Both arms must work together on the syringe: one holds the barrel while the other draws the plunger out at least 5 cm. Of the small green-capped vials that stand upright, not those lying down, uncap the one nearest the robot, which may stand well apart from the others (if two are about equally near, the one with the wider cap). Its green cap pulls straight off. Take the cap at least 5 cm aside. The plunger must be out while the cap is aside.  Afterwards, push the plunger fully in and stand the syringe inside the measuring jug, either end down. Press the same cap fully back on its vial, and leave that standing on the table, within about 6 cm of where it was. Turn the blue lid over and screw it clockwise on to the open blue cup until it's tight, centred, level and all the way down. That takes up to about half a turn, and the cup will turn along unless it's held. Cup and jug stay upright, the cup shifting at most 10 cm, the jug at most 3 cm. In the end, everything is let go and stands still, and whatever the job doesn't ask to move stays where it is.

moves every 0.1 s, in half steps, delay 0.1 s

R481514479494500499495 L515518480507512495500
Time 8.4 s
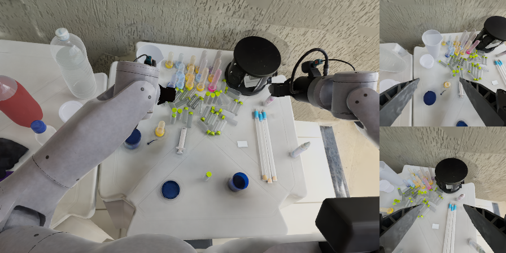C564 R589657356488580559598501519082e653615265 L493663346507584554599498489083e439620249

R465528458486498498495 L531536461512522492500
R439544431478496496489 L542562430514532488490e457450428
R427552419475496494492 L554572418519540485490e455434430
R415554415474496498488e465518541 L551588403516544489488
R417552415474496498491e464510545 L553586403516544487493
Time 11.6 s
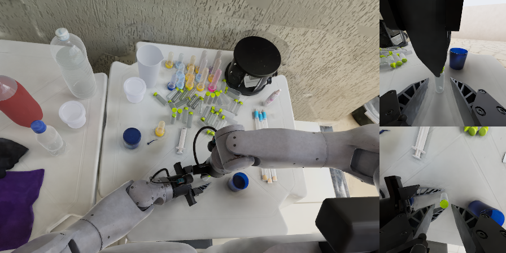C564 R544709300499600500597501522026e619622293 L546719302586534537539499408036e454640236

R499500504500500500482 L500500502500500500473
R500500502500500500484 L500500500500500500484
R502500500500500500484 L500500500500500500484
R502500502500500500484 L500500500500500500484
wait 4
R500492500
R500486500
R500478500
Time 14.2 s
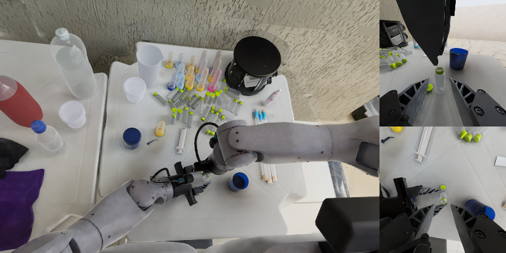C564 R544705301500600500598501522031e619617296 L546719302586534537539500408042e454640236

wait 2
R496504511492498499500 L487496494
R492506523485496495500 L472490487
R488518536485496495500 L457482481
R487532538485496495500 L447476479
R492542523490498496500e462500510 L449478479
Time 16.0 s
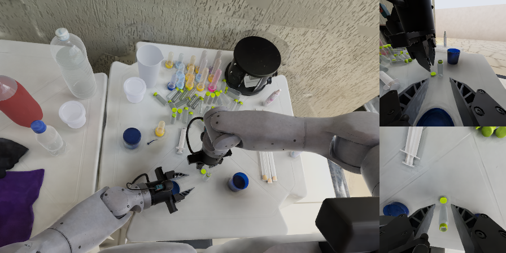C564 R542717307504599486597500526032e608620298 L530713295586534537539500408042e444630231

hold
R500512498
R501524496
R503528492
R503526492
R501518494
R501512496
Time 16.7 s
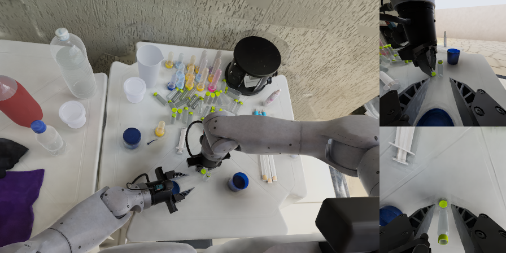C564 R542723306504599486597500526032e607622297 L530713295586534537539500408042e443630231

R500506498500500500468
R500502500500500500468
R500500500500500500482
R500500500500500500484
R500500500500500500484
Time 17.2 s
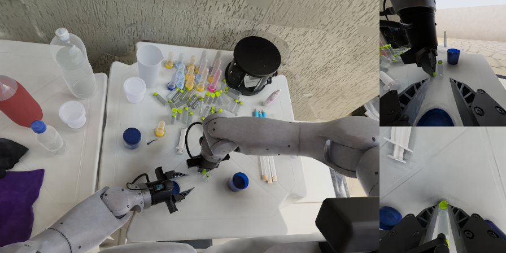C564 R542723306504599486597500526017e607622297 L530713295586534537539500408042e443630231

R500500500500500500484
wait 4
R499490504
R499482508
R503480531502522500490
R507484552502544500490
R511496557500548500490
R510508550500546500490
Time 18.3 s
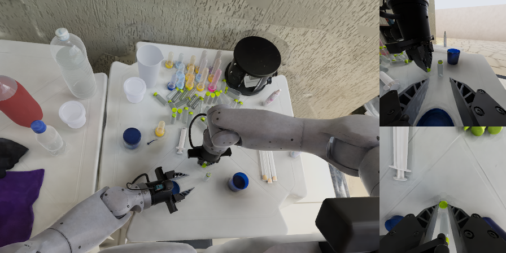C564 R542720312500599486600501507017e608621297 L530713295586534537539500408042e443630231

R508514526500526498490
R503514507500506500490
R496510497
R500508498
R500504498500500500516
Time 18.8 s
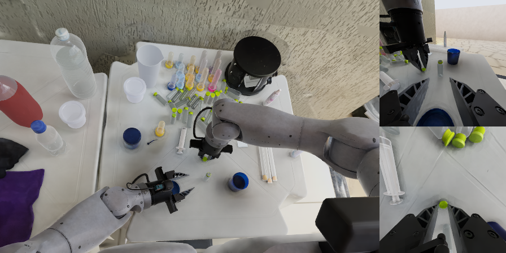C564 R543723317498599486600501491017e608623296 L530713295586534537539500408042e443630231

R500502500500500500516
R500502500500500500512
hold
hold
hold
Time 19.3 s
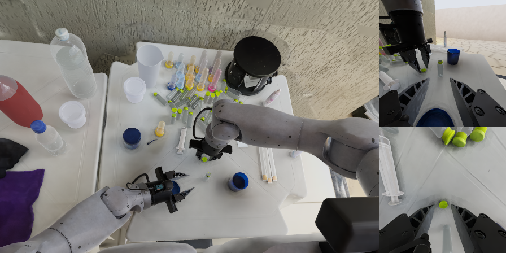C564 R543723317498599486600501491031e607623296 L530713295586534537539500408042e443630231

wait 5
R492476511502502498500
R484454524504504499500
R449454562510506500500
R428468591516508501500
R423478586514506500506
R432484576512506500506
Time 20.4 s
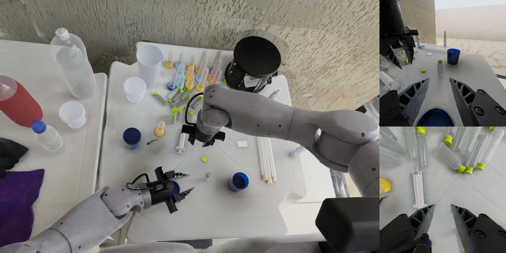C564 R534716330500600494599500487033e598620299 L530713295586534537539500408042e443630231

R448488556510506500500
R459490540508504499500
R476494520
R490496509
R499498504
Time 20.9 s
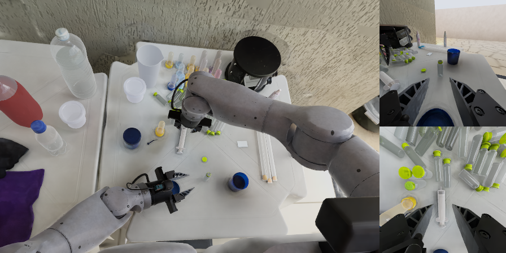C564 R525715340500600500599500483037e583619299 L530713295586534537539500408042e443630231

R499498504
hold
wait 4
R496512499
R494526499
R495536495
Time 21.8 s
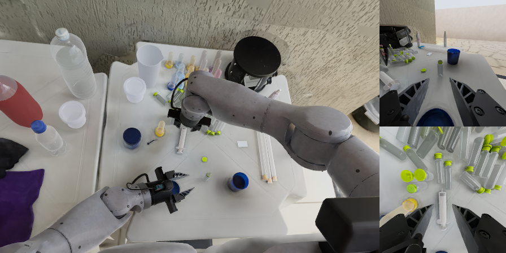C564 R524716342500600501599500483037e582619298 L530713295586534537539500408042e443630231

R497538495
R499532494
R499524494
R501514496498500500463
R501506496498500500463
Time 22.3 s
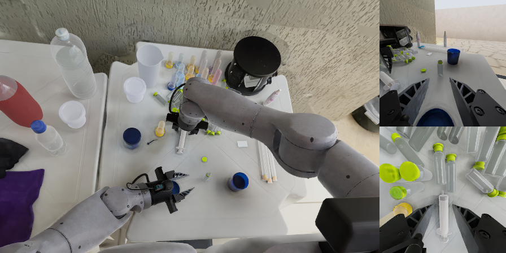C564 R524723341500600500599500483030e576621295 L530713295586534537539500408042e443630231

R501502496500500500478
R499502496500500500484
R502502498500500500484
R504502499500500500484
hold
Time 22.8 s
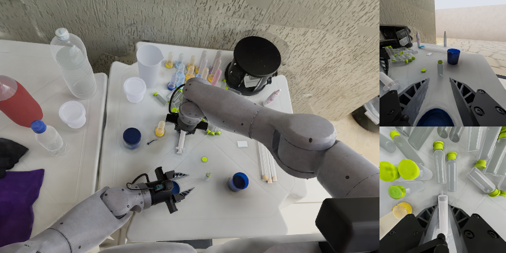C564 R523723341500600500599501483017e576621295 L530713295586534537539500408042e443630231

hold
hold
hold
R500474498495508503490 L491488507
R500446498491516507490 L482476511503500496500
R507434493486530514490 L468462519503498494500
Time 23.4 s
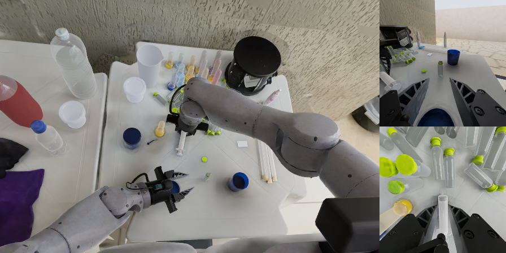C564 R523718339498600496597501478017e582621296 L529710296587533537539499408042e442628231

R516440478479542519490 L462456522503498494500
R527456470477546518490 L458452523505498497500
R528470464477546518490 L458452523505498497500
R527476458474546520490e587544466 L460450522503498494500
R529476458474546520490e583554451 L460450522503498494500
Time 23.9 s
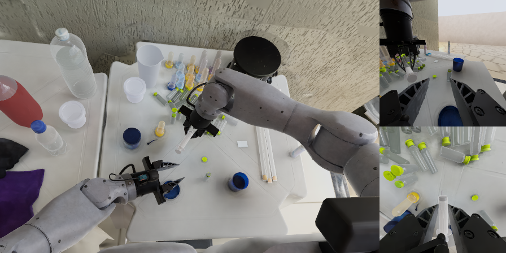C564 R528707331477595481580507440017e602623296 L519698301588527539541499409042e437621231

R526478456474548522490 L461450524505500495500
R526478454474548520490 L461452526505500495500
R526480464479540517490 L479462529503498494500
R523484469482534513490e545542437 L495472528
R518486477486526510490e524544439 L511486520502500498500
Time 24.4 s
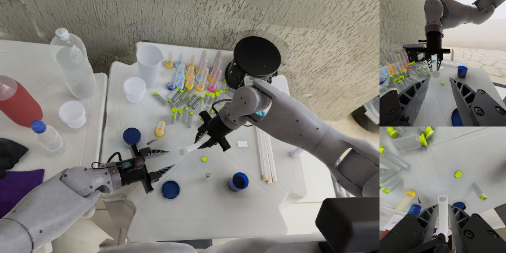C564 R534702321454585476550503413017e618632285 L512688307589522541542499409042e434616232

R506490477488520510490 L518498515
R504496489495510505490 L513504506
R502496498 L504502503
R500496502
R499496504
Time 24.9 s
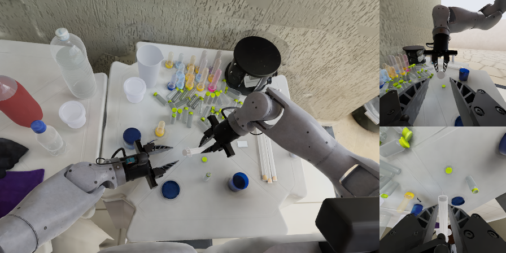C564 R535701318448582476542500409017e622637277 L514687309589521541542500409042e435617233

R499496504
R499496504
R497496504
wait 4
L513504506
L527506511
L534506512
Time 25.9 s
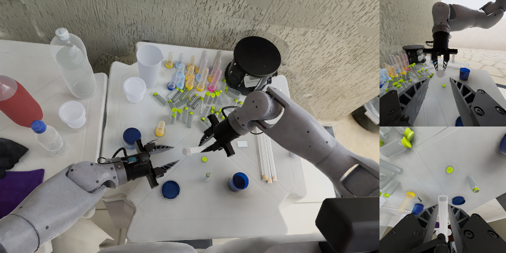C564 R534700318448582476542500409017e622637277 L517688310588522541542500409042e435619233

L534506512
L527504511
L519502509
L509500506500500498460
L504498503500500498460
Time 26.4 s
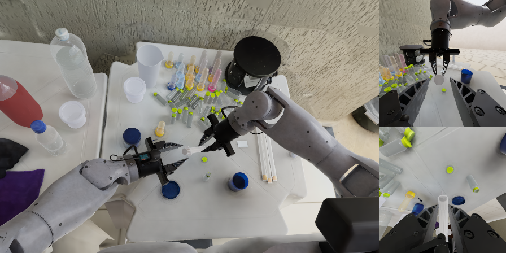C564 R534700318448582476542500409017e622637277 L522689312589521541542500409034e438622235

L500500500500500500474
L500500498500500500482
L500500498500500500482
L500500498500500500482
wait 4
L489492494
L479484490
L468474484
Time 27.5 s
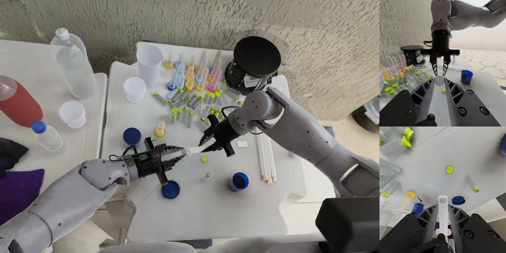C564 R534700318448582476542500409017e622637277 L520688312589521542542500409019e436620234

L461470481
L463472482
L468476484
L476482488
L481486491
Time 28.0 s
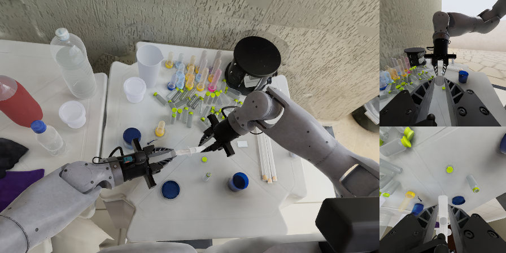C564 R534700318448582476542500409017e622637277 L513682308589521542543500409019e432612232

L490494496
hold
hold
hold
L511510506
L524520512
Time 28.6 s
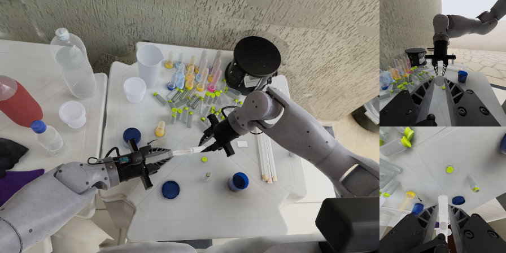C564 R534700318448582476542500409017e622637277 L512681308589521541542500409019e432612232

L539530519
L549538522
L543532519
L532524516
L519514509
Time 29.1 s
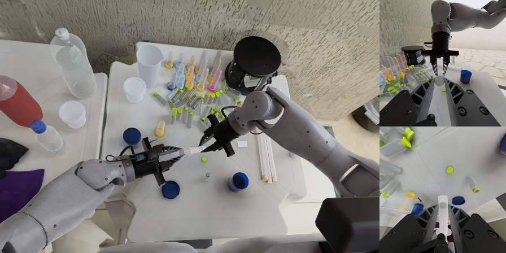C564 R534700318448582476542500409017e622637277 L521688312589521541542500409019e436620234

L513508506
L508504503
hold
hold
hold
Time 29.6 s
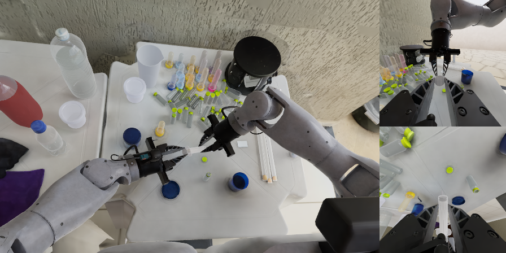C564 R535701318448582476542500409017e622637277 L523690313589521541542500409019e438623235

R500500500500500500520
R500500498500500500520
R500500498500500500515
hold
hold
hold
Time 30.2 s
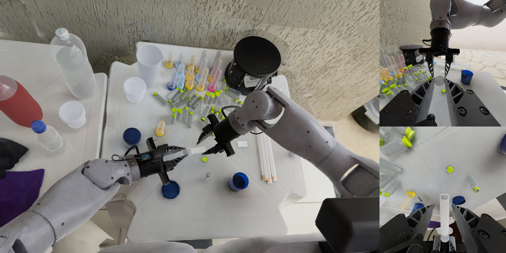C564 R534700318448582476542500409036e622636278 L523690313589521541542500409019e438622235

hold
R515480507
R528458513
R528462517507486497500 L475482490
R522476512513472494500e494496511 L453464478
R513500504520460491500e481498515 L442452506491488507490
R500516498522452491500 L445442539480476513490
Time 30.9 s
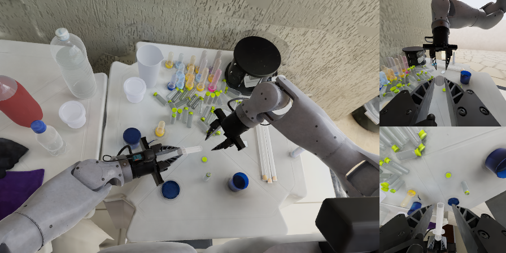C564 R541695320456586474558505418036e623634280 L515684312586524544546497411019e434616234

R501526492524446488500 L461436575475466518490
R501524496524446488500 L474442595470462519490
R501526494524446488500 L483436603473462518490
R501526494524446488500e490472533 L482434606473460518490
R501526492522446490500e492466535 L484432609473460518490
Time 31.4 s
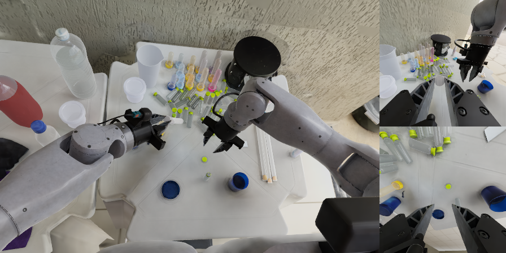C564 R541702318478595478590511458036e618632285 L505672336559554560577485438019e431607238

R506526499524446488500 L489430612475462518490
R506526499526446488500 L489428614475462518490
R499526494524446488500 L491428616475460516490
R499528494520452489500e486480520 L492426618475460514490
R497528493517458493500e488480520 L494428617473460514490e577476657
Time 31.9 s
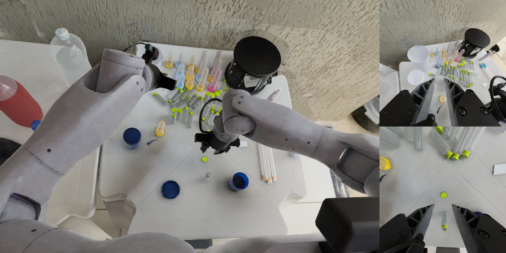C564 R543710317495600492600505505036e616628290 L498658362523579556596489476019e443616260

R502528502513468492500 L486440621475462516490e573428654
R498530500509478495500 L474448628476466520490e583402644
R498518500505490497500 L473470611484478513490
R501506496 L474488593490486509490
R498500498 L473502564495490507490
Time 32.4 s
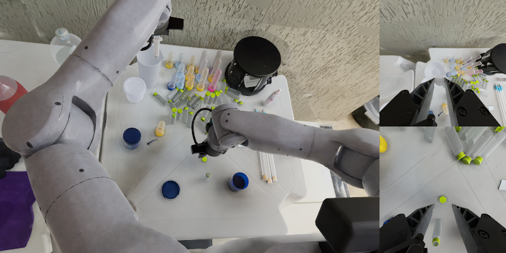C564 R544715318500600500598500522036e614626292 L493650390501590543600498502019e460603289

L480500547497494506490
Re499490508 L488502524
Re501490508 L492500509
R499498504
hold
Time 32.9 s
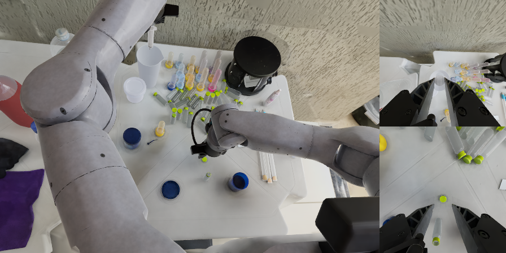C564 R543715317500600499598500522036e614625293 L490650396498591542600500504019e466595295

hold
hold
hold
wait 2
L498522502
L497542506
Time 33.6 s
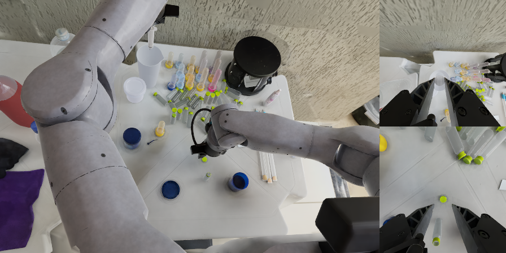C564 R543715317500600500598500522036e613625293 L490651396498590543600500504019e467595295

L496572501
L498586502e512514502
L499598496e514514502
L492594497
R500512500 L497594495
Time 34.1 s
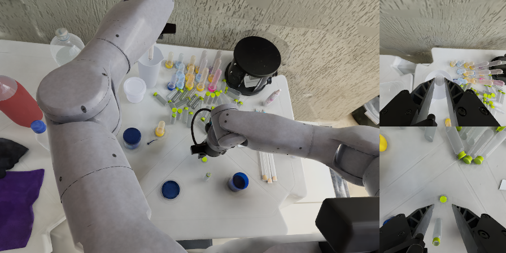C564 R543715317500600500598500522036e613625293 L490671398499590543600500504019e471600296

R500526500e493500503 L499598494
R503534496e490504500 L501582494
R502532500 L499564496
R500524500 L498542498
R501520496 L499534496
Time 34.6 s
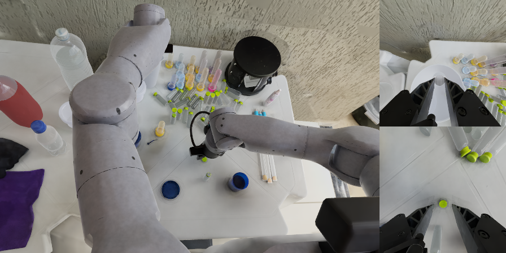C564 R543722318500600500598500522036e611626293 L490689397498591542600500504019e478606297

R501512496 L500524498
R501506496 L500518498
R500502498500498500464 L500510498500500500514
R500500498500498500464 L498506498500500500510
R500500498500498500479 L500502498500500500507
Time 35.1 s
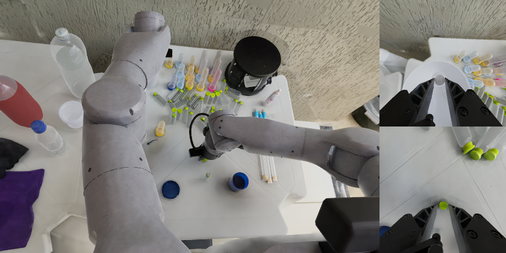C564 R543723318500600500598500522017e611627292 L490693397498591542600500504029e481608297

R502500498500500500484
R502500498500500500484
R502502500500500500484
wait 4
R501474496 L500482500
R499446492 L500464500
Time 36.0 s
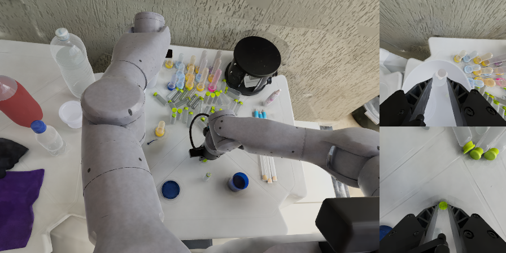C564 R544722316500600499597500523017e612626292 L490692396498591542600500504029e479607297

R499424469 L499440504
R501418443 L499428504
R501432433 L501430504
R500444441 L501440504
R501474460e512476512 L502456502
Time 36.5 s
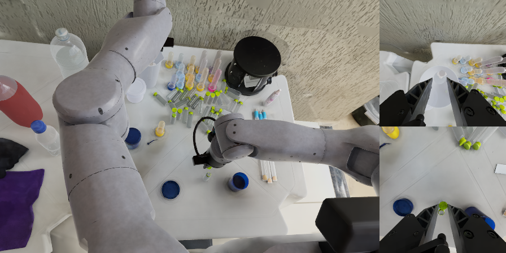C564 R544706305500600500597500522017e619623292 L490678397498591542600500505029e472602296

R500496476e501476516 L500466502
R505500495 L500482502e495478503
L500492502e499482504
L494496501
hold
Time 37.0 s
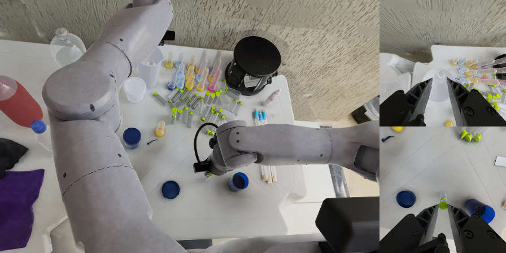C564 R544705300500600500597500523017e620620294 L490673397499591542600500504029e470599296

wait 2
R500506500
R500510500
R500512500
R498512498e494486511
R498512498e492484513
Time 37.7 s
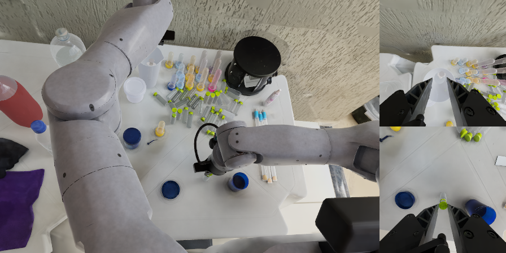C564 R544706300500600499598500522017e619620294 L490673397498591542600500504029e470598296

R501508504
R500510502
R498512502
R498508500
R498508498e492490509
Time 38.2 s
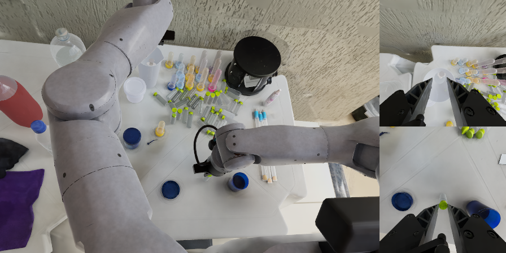C564 R544709300500600500598500522017e618618295 L490673397498591542600500504029e470598296

R498512498e492490509
R500508502
R500500500
R500500500
hold
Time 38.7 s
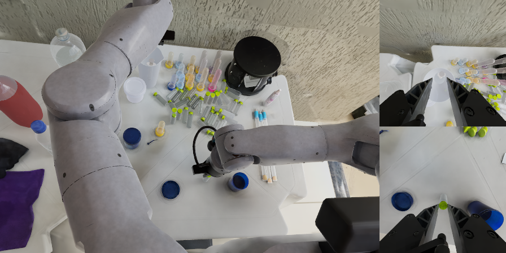C564 R544709300500600500597500522017e617617296 L490673397498591542600500504029e470598296

hold
hold
R500500500500500500516
R500500500500500500516
R500500500500500500512
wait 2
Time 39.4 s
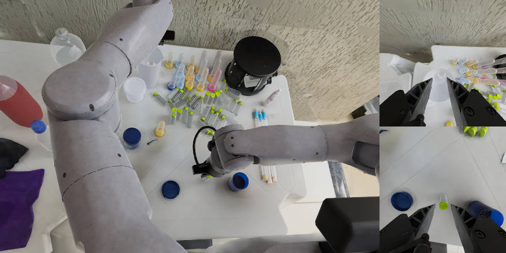C564 R544710300500600500597500522031e617616297 L490673397498591542600500504029e468598295

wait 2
R500466500500490500500 L507490481496502485500
R500434500500482500500 L515480462494506473500
R480432501502460502511 L520496430493508456512
R462446496502442502511 L533518402490512441512
R445486487502434500515 L530532385488512437514
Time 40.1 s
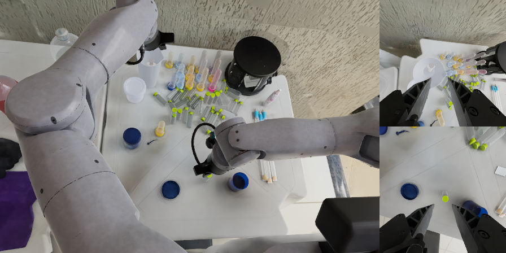C564 R541698299500600499588500548041e615612300 L497672383530588536595468498040e457600287

R436520481502434500510e425494522 L528532385488512437509e431516429
R435536475500434500514e420502515 L531532386488512439512e449516441
R435536479500432500510 L525536387486512441508
R433536477500432500514 L530536385486514439512
R434538473500434500509 L530538385486512439509
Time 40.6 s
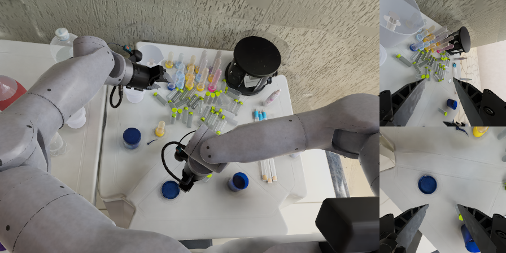C564 R526704295499600500548500588061e600611303 L507676357576561523564423493057e444606274

R444534474498444500511e419494499 L530540385486512441513
R453532476498452498507e421480501 L531540386486512441509
R470530495504462499506 L531538400487512447510
R483534495500476498500 L527536413487510455506
R497522495500490498500e464478500 L521526439491506468506
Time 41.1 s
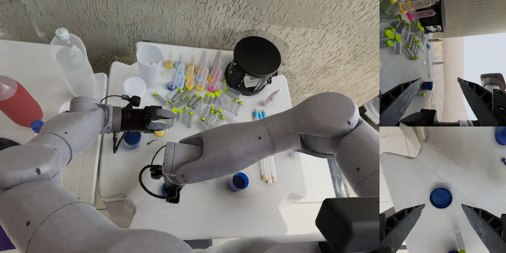C564 R514714291499600499504501600076e583610302 L515682328599509508509400497077e449620269

R498508498e471468505 L516522452493506479500
R501498506 L508512475498504489500
L504510490
hold
hold
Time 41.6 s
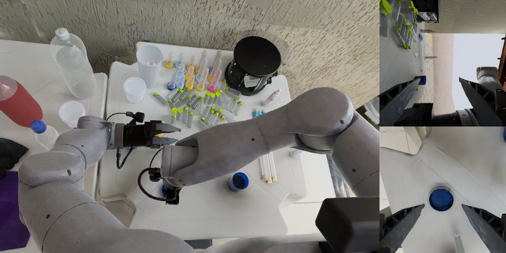C564 R514715290500600500503500600076e578608302 L517685322600500505500400500080e455627270

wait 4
R498512498
R497524493
R497532491e471496493
R499534494e467492492
R499524504
R500518502
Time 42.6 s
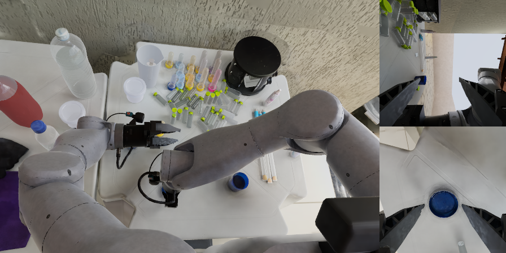C564 R514721289500600500504500600076e574608301 L517685322600500505500400500080e455627270

R498510498498500500460
R498504498498500500460e490494498
R498500500500500500460e492492501
R500500500500498500460
R500500500500498500460
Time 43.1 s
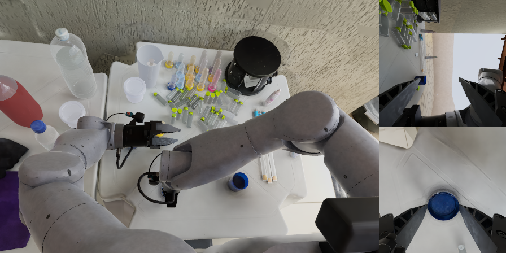C564 R514723289500600499504501600060e573607301 L517685322600500505500400500080e455627270

R500500500500500500460
hold
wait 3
R500468502500500510490 L504500499
R501434504500498522490 L507500497
R521426530501498543490 L511498496
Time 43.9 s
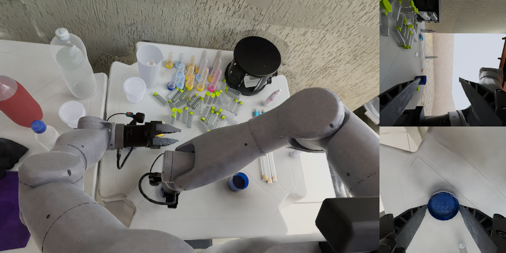C564 R513717288492600499502502600060e581604303 L518686322600500505500400500080e455627269

R538432551500500561490 L511498496
R563444559498502562490 L511498494
R567454562500502563490 L511498494
R565458562498504562490 L513498494
R565460560498504562490 L513498494
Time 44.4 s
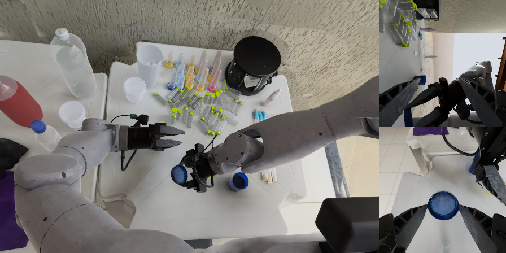C564 R521701300436577496497502600060e613596305 L521686320600500505500400500080e453626268

R564462564500504561490 L512498492
R565466560498502560490 L511498494
R563466559498502562490 L511498494
R559468559498502562490 L513498494
R545478548499502553490 L511498494
